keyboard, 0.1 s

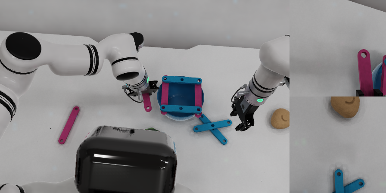R 258 917 415, -9 100 -2, 21 0 -98, 38. L 1 922 505, 13 95 28, 97 -17 15, 21. Camera 1055, 0 88 47, 100 0 0

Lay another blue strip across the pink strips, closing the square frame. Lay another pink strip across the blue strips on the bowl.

L> d8 r2 w1 e2 x14
